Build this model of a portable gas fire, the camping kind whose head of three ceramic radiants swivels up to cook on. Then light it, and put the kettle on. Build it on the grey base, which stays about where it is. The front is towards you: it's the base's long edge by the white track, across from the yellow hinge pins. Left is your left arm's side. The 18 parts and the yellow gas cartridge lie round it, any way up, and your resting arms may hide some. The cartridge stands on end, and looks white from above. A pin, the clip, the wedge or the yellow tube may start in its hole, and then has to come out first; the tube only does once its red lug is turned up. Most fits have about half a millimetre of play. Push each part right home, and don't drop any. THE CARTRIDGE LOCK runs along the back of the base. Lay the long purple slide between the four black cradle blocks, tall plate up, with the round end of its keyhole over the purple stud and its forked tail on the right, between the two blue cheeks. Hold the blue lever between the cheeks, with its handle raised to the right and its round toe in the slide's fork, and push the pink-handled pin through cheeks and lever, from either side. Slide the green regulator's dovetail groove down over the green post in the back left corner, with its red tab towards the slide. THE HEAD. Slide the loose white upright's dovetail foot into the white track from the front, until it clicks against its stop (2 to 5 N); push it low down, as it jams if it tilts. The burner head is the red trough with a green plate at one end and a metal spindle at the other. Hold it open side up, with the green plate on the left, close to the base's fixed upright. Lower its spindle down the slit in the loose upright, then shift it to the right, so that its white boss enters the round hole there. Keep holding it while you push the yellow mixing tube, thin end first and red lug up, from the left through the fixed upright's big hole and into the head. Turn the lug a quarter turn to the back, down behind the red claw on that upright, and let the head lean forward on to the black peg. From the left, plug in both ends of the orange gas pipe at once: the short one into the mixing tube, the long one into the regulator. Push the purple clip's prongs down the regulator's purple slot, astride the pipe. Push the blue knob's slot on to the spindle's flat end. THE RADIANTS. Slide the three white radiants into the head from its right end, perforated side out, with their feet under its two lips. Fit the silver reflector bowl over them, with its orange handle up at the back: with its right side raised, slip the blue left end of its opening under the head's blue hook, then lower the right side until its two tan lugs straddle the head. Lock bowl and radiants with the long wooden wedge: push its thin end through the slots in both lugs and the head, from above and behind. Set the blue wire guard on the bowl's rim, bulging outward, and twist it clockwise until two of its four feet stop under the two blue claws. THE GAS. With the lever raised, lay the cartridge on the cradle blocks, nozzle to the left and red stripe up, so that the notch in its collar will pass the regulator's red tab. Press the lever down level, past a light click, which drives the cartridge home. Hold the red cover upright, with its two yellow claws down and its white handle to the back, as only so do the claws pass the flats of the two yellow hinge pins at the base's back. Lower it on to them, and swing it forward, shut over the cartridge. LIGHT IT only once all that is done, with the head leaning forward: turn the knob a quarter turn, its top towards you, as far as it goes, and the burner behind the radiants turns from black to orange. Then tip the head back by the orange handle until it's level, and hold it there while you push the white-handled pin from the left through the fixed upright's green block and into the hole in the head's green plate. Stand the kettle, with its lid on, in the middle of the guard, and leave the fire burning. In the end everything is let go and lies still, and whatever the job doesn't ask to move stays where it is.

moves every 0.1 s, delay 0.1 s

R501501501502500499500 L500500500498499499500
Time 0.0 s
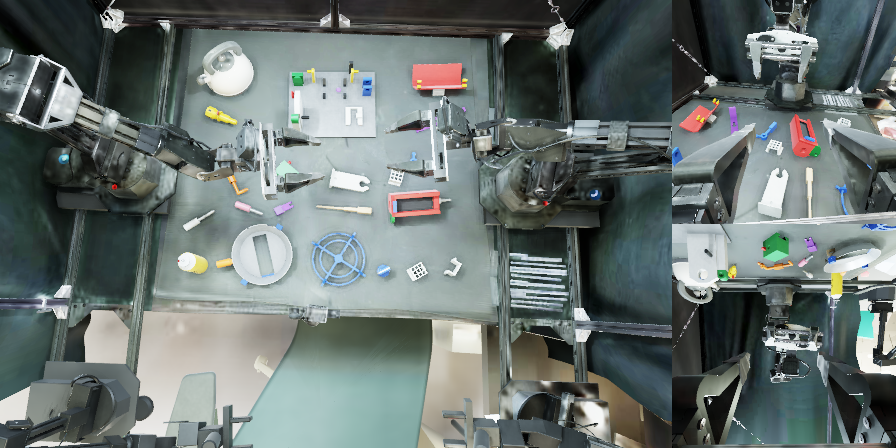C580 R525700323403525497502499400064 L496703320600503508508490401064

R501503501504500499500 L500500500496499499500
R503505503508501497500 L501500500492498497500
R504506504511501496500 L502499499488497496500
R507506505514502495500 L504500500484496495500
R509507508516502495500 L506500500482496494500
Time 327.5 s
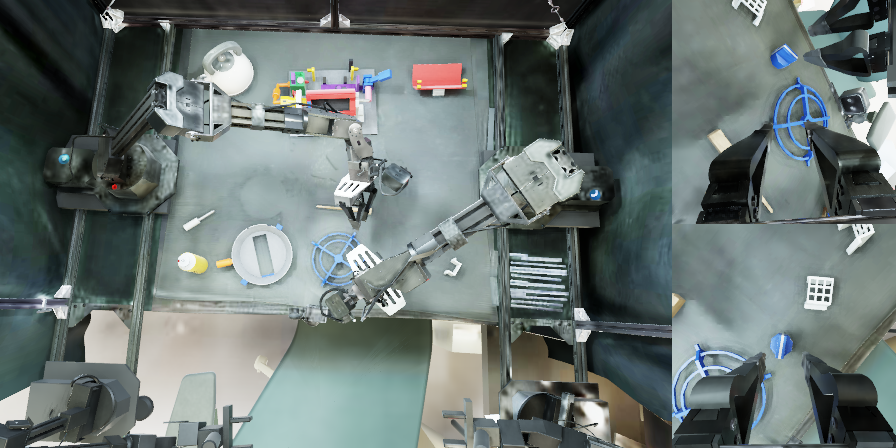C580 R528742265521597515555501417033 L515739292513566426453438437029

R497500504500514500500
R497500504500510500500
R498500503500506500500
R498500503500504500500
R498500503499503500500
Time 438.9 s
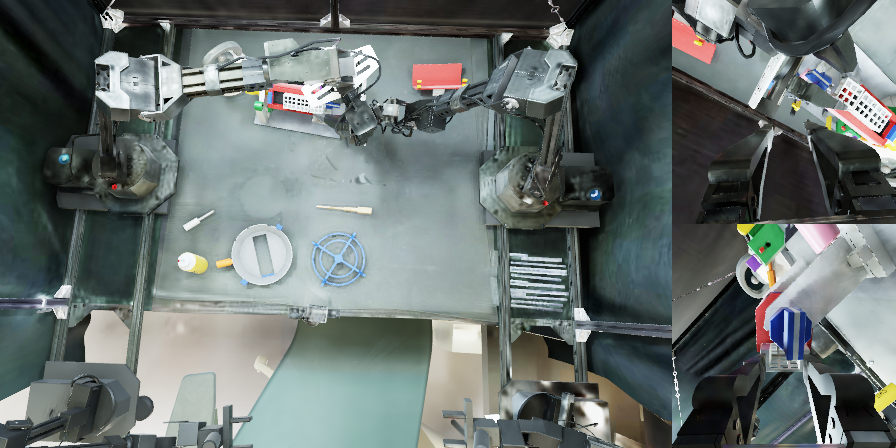C580 R488728359402510515497572431031 L506709366512592537415529457029

R501498503
R501498503
R501499503
R501499503
R500499502
R501499502
R501499502501502500490
R501499501501504500490
R503499501501506500490
R502499501500507500490
R503500501500506499490
R502500500500504499490
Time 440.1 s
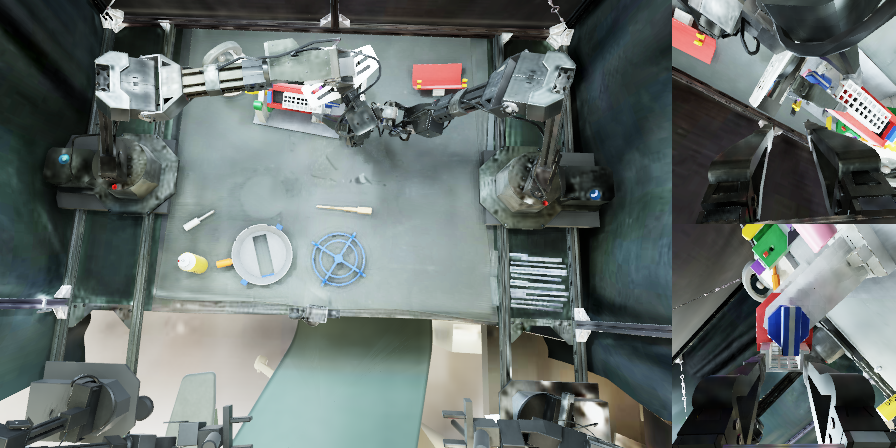C580 R487727360403510522492572431031 L506709366512592537415529457029

R500500500
R498500500
R496499500
R494499500
R493499501
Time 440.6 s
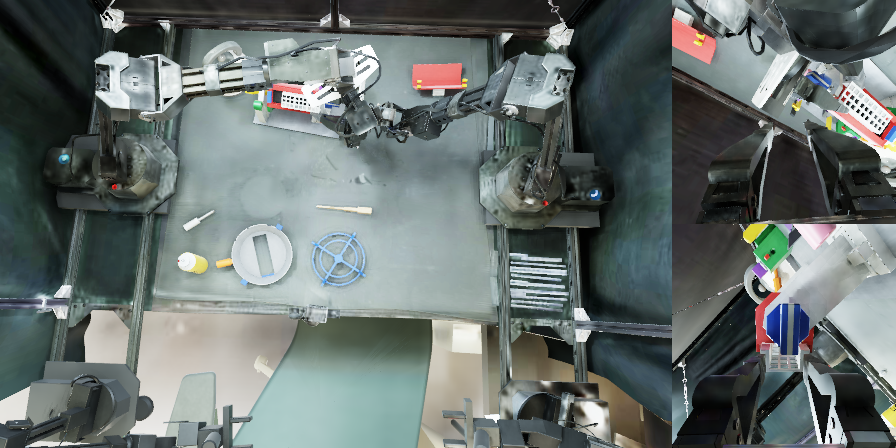C580 R486727360404511524491572431031 L506709366512592537415529457029

R492500502
R491500502
R491500502
R490499502
R491500502
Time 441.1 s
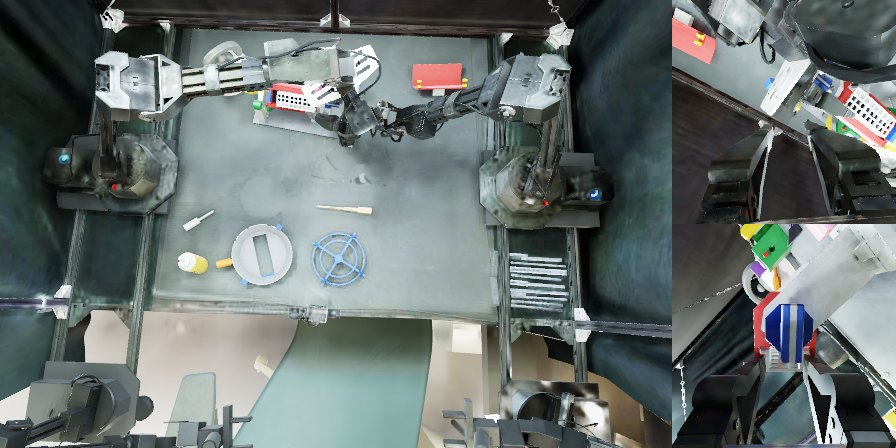C580 R483727361404511524491572431031 L506709366512592537415529457029

R491499502
R494500501
R495499500
R496499499
R497499500
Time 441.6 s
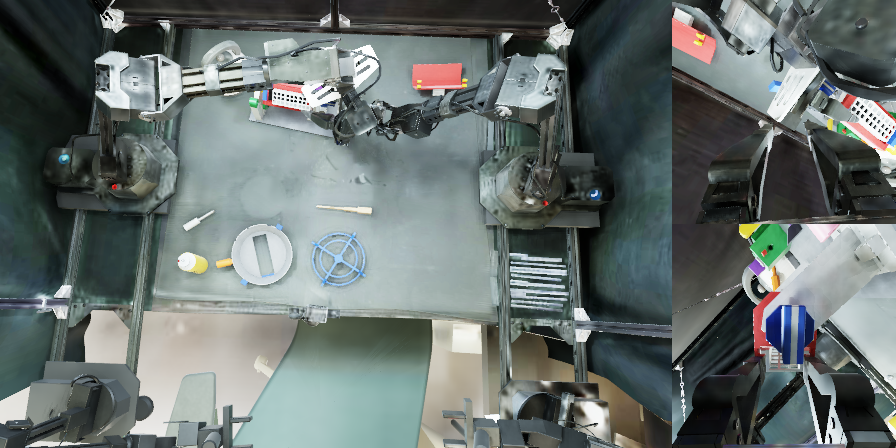C580 R481727361404511524491571431031 L506709366512592537415529457029

R498500499
R498499499
R498499499
R498499499
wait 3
L499498498500500499500
L498496495
L495491492497501496500
L492488488495502493500
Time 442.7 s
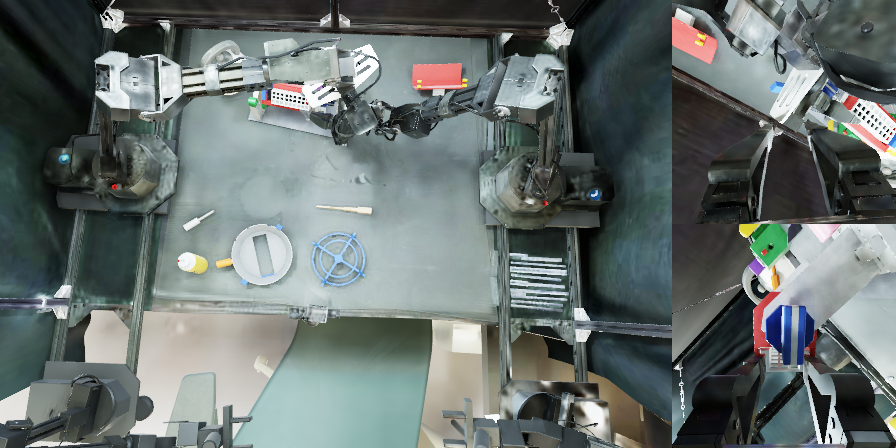C580 R480727362404511525491572431031 L506709365513592537415529456029

L490486487491500489500
L489488489488498487500
L488492492486496485500
L489494493485495484500
L489496493485493484500
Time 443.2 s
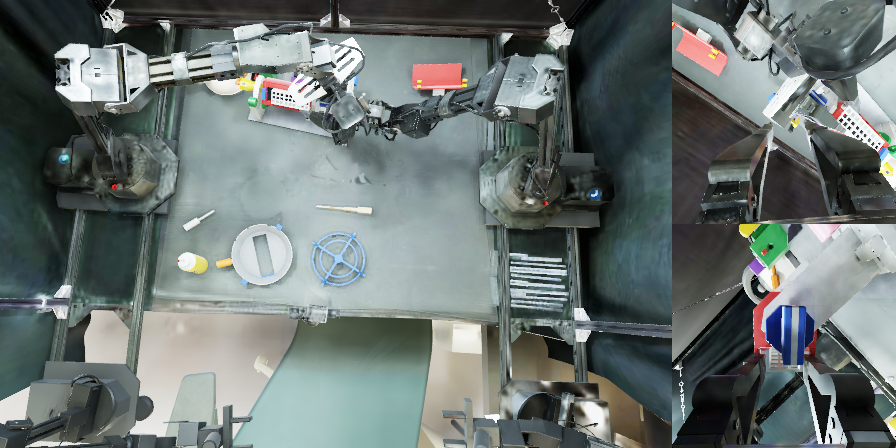C580 R480727362404511524491572431031 L502705361528593523421536450029

L489497492484492485500
L488499492484491485500
L488499491484491485500
L488501492485490486510
L488502492485489487510
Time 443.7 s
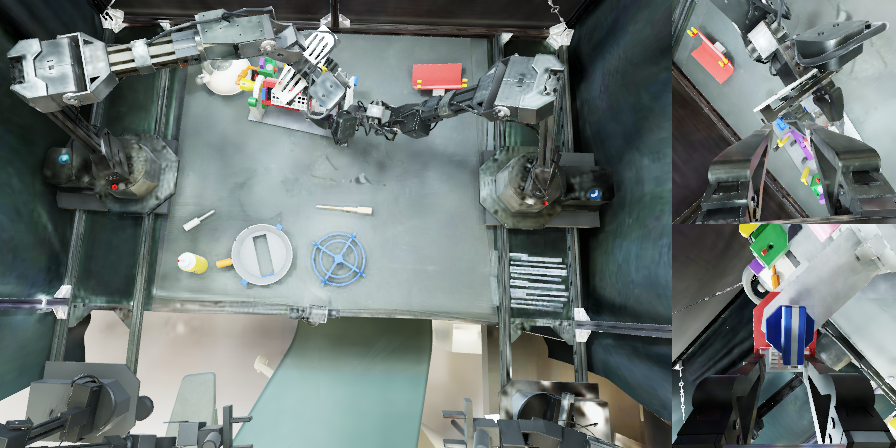C580 R480727362404511524491572431031 L498705359546588506437538433031

L488503492485488487507
L488504493486487488500
L487505494486487488500
L487507493486486489500
L486508494486485489500
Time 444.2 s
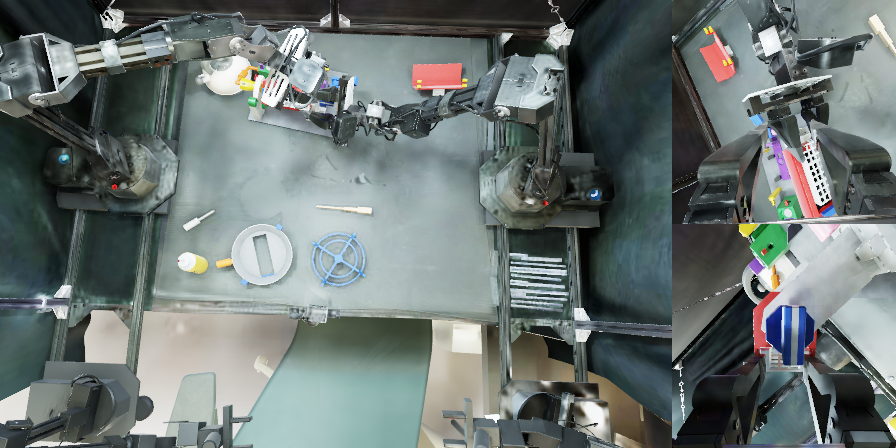C580 R480727362404511524491572431031 L493705357562579499457532416039

L486508495486485489500
L485509495486484489500
L484510496487484490500
L484511495487483491500
L484513496487483491500
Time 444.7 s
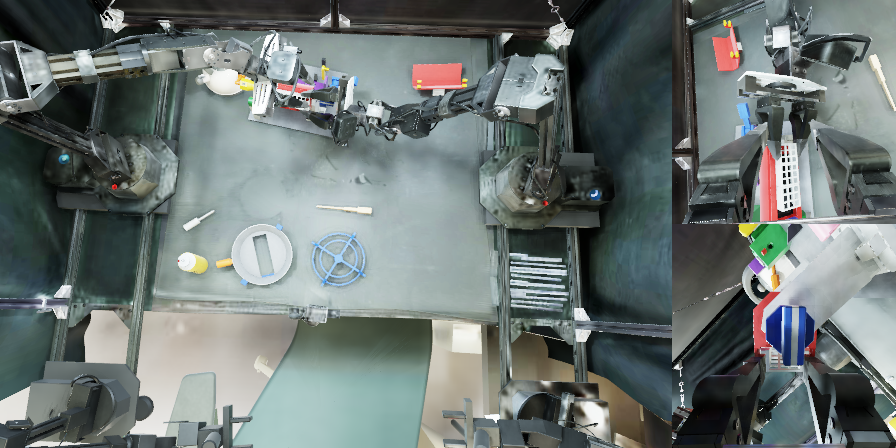C580 R480727362404511524491572431031 L488707356574567501483520404039

L483514496488483492500
L483515496488482492500
L483516495489482493500
L482518494489483494500
L481518494490483494500
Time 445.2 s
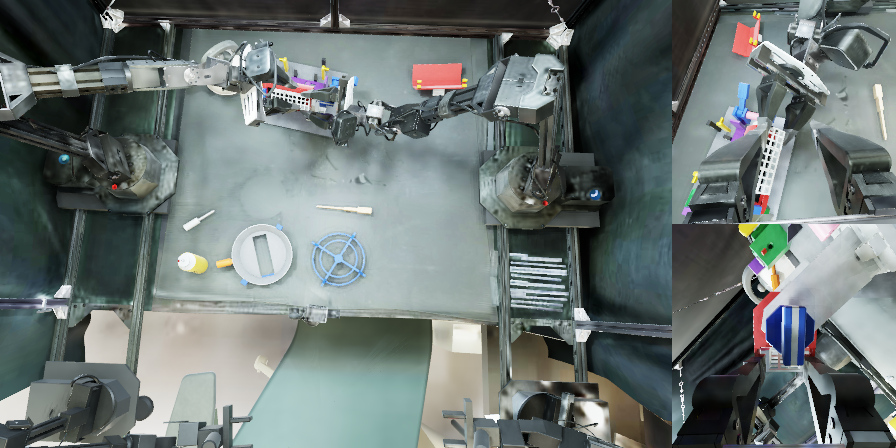C580 R480727362404511524491572431031 L482710356580559510509505401039

L481520494490482495500
L480522495490482497500
L480523495491482498500
L481522496492483499500
L485519496494488501500
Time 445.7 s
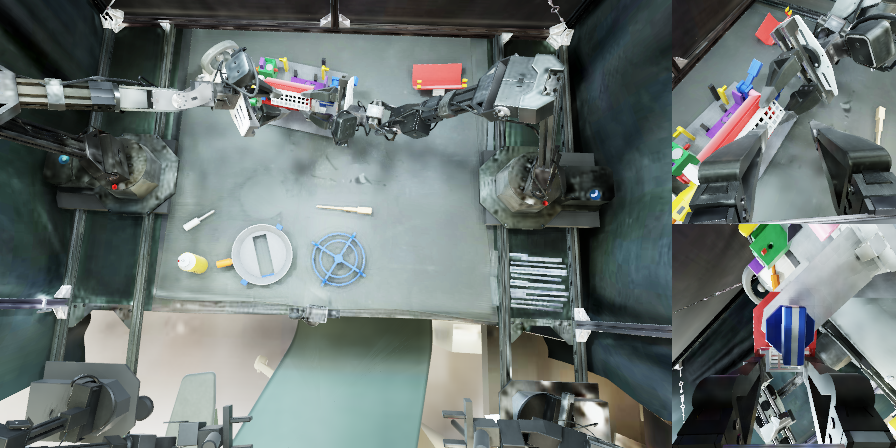C580 R480727362404511524491572431031 L474716355582553524535488407039

L483520496493486502500
L480524497492483503500
L478527497493482503500
L478528497494482505500
L478528499495481506500
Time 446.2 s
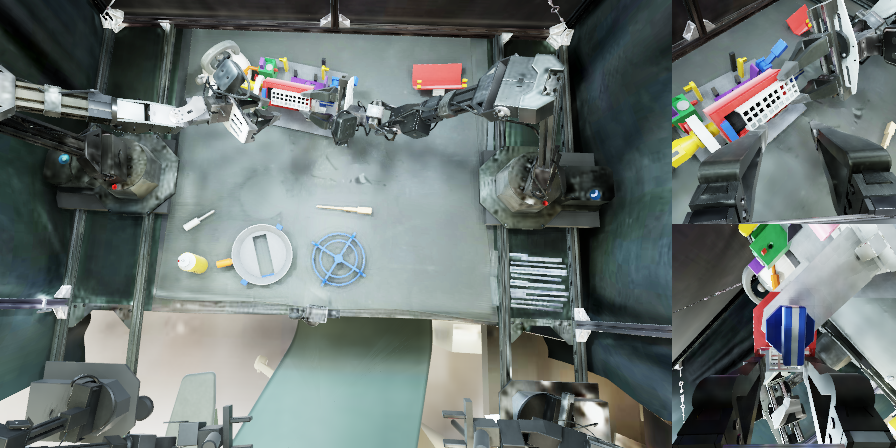C580 R480727361404511524491572431031 L468721355575555538557478420039

L478528499495480508500
L479528499496480508500
L481526500497481509500
L485521501498481509500
L487519501499481509500
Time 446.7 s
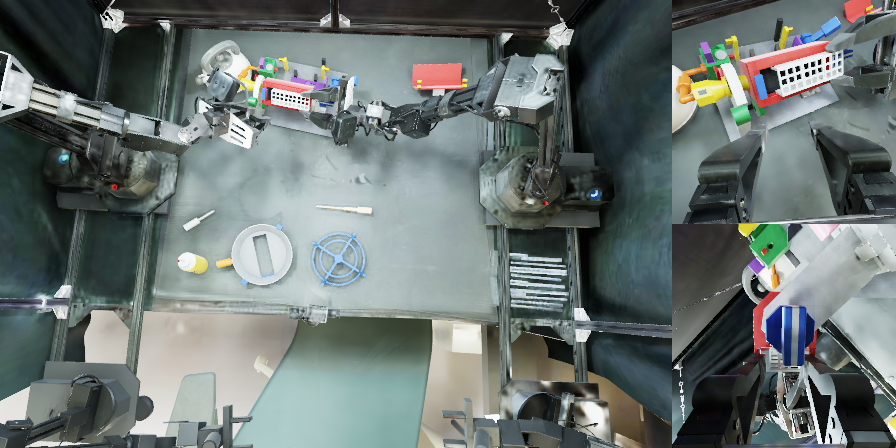C580 R480727361404511524491572431031 L459731356553563556581479446039

L488518501499481510500
L488521503500482511500
L488522504500485511500
L491517503500490508500
L493515503501494507500
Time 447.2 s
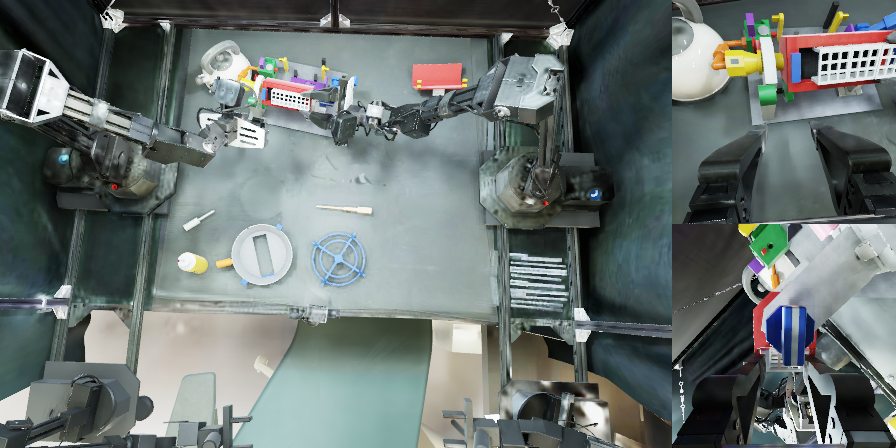C580 R480727361404511524491572431031 L454737357530569566594488469039

L494514504501496507500
L494513505501496506500
L494512506501496506500
L494511505501497505500
L495511505501498505500
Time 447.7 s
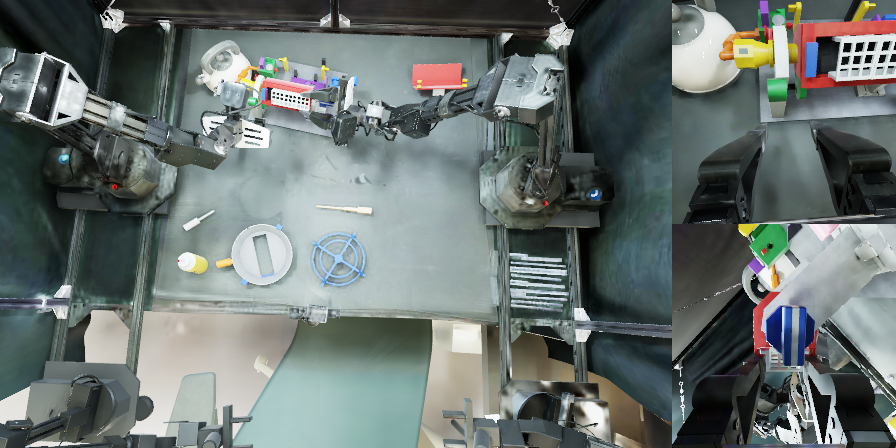C580 R480727361404511524491572431031 L452741359519571568597495477039

L495511505501498505500
L496509505501499505500
L497507503501499503500
L497505502
L497504501
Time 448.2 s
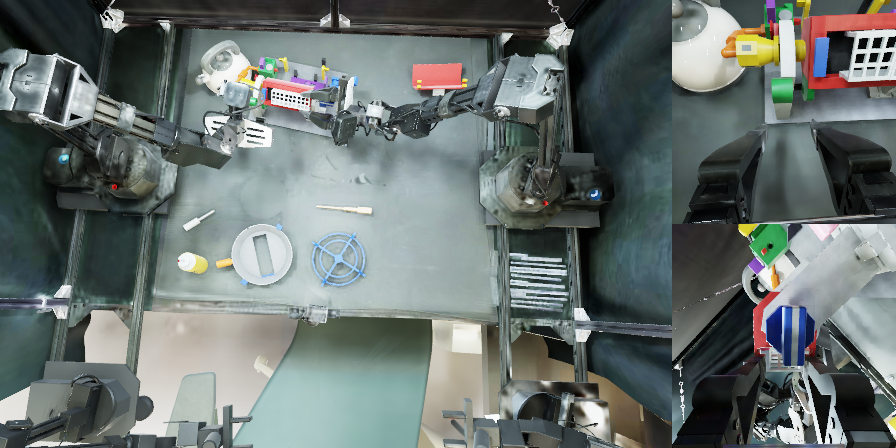C580 R480727361404511524491572431031 L452744360515571569598499480039

L497504501
L497504501
L497504501
L498502501
L498501501
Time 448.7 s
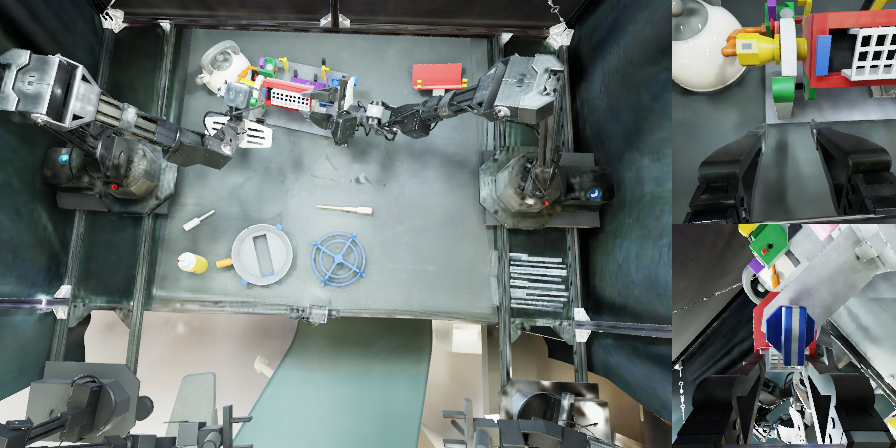C580 R480727361404511524491572431031 L451744360515571569598499480039

hold
hold
L498501500
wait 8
L500502501
L501503503500501500500
L501507507
L501510511500501501500
L501512512
L502510510
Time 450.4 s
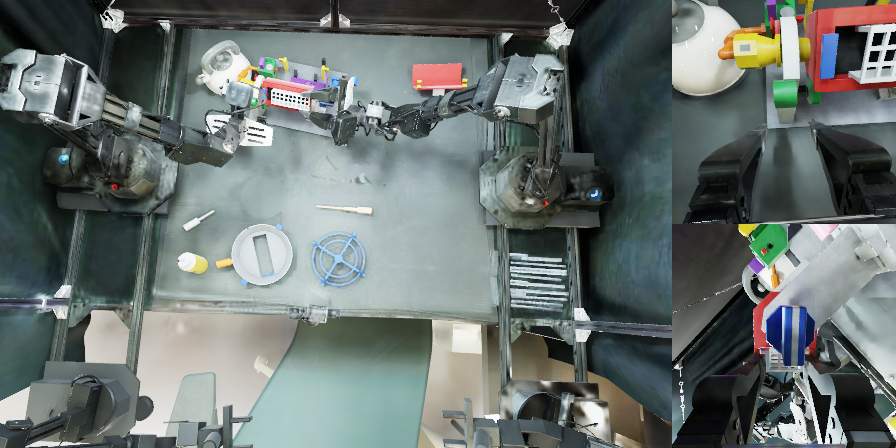C580 R480727361404511524491572431031 L451747363514571569598501479039

L502508508499501500500
L501507506
L501506506500501500493
L501507506500500500493
L501506506
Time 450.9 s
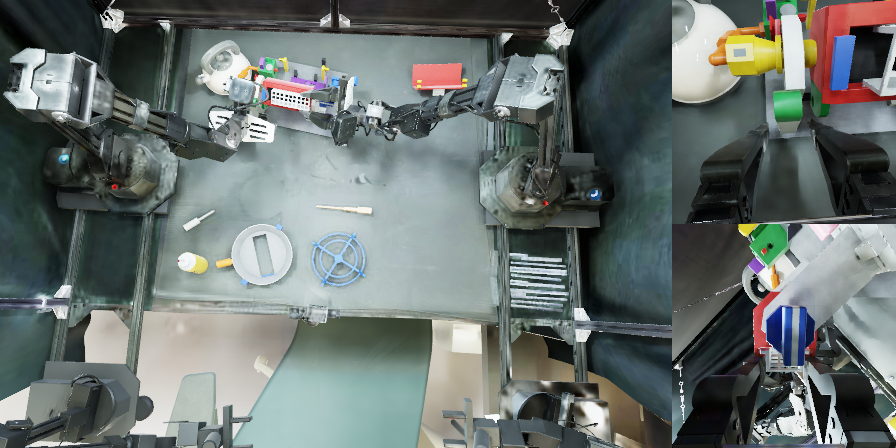C580 R480727361404511524491572431031 L452750366515571569597501478035

L501504505
L501503503
L502501502
L502501501
hold
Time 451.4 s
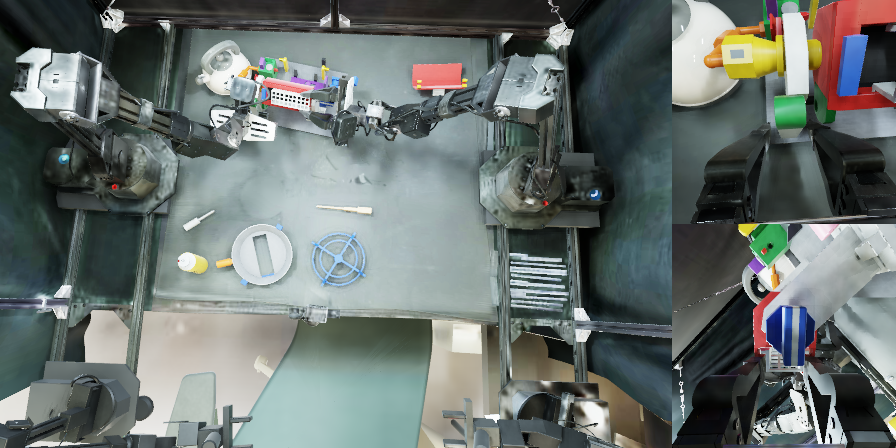C580 R480727361404511524491572431031 L452752367515571569598501478033

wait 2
L501500501500500500468
L501500500500501500468
L501499500500500500481
L500499500500500500485
L501499501500500500485
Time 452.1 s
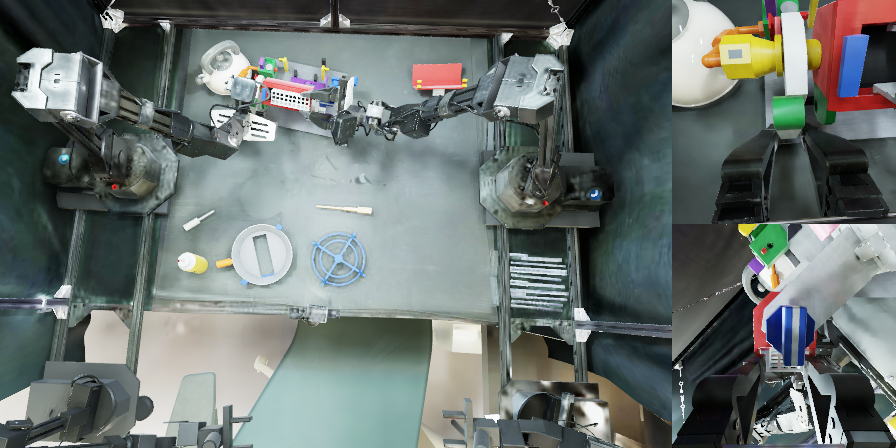C580 R480727361404511524491572431031 L452752368515571568597501478017

L501499501500500500485
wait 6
R499500500
R498501500
R496500500
R493500501
R492500501
R491500501
R500500500 L502500498
R500500500 L503500497
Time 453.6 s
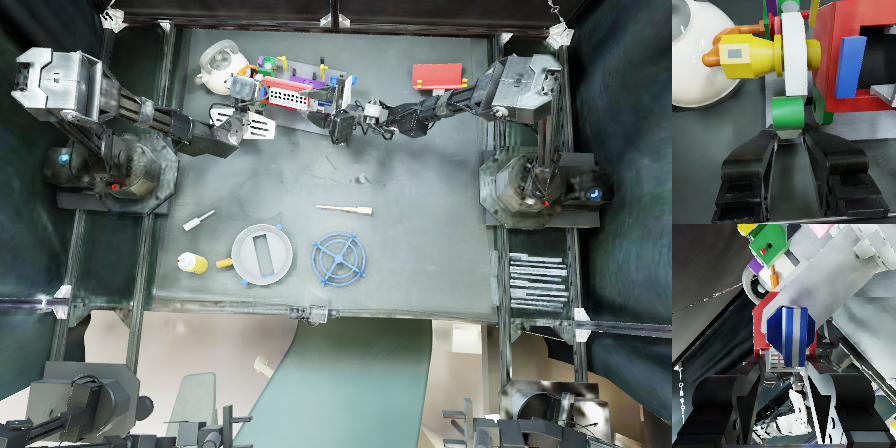C580 R479727362404511525491572431031 L451752368513572568598502479017

L503500497
L503500497
L503500497
R500501499 L503500497
L503500497
R501502499 L503500497
R501502499 L503500497
R501503500 L503500497
R501503500 L503500497
R501503500 L503500497
R501503499 L503500497
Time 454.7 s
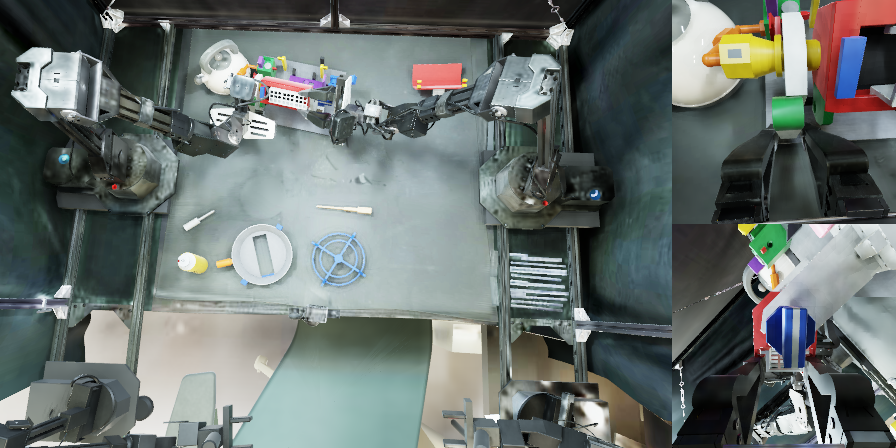C580 R479727362404510525490572431031 L451752368513572568598502479017

R501503499 L503500497
R501503499 L503500497
R501503499 L503500497
R501503499 L503500497
R501503499 L503500497
R501503499 L503500497
R501503499 L503500497
R500503499 L503500497
R499503500 L503500497
R497502500 L503500497
R495502500 L503500497
R493503501 L503500497
R491502502 L503500497
R490502502 L503500497
R490502501 L504500496
R491502501 L504500496
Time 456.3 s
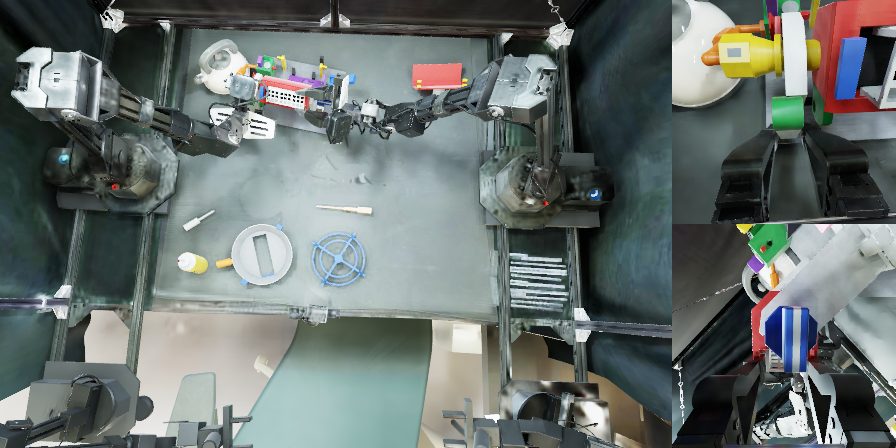C580 R477728363404510525490572432031 L451752369513572569598502480017

R491501500 L505500496
R493502499 L505500496
R494502499 L505500496
R495502499 L505500496
R496502499 L505500495
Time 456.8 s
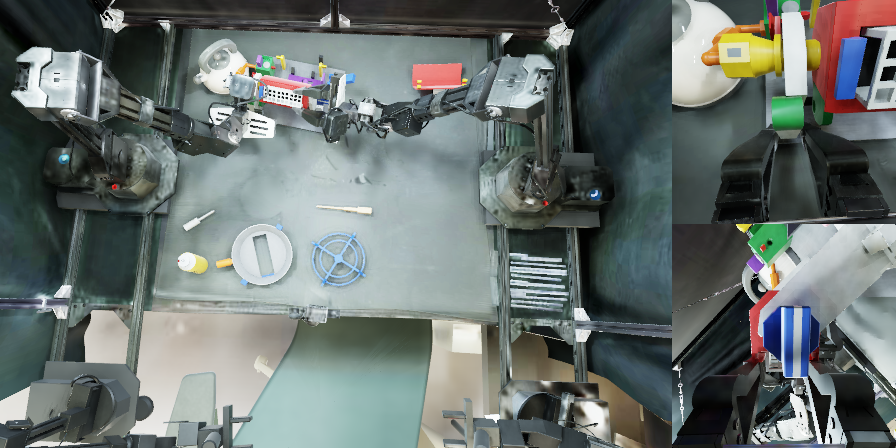C580 R476728363404510525490572431031 L451752369512572569598502480017

R496502499 L505500495
R496501498 L505500496
R497502498 L505500496
R497502498 L505500496
R497502498 L505500495
R497503498 L505500495
R497503498 L505500496
R497502498 L505500496
R500502497 L508500494
R503502497 L511500493500501499490
R506503496500498499490 L513500492
R510503495500497499490 L517499491500500498490
R512502495499497499490 L519500490
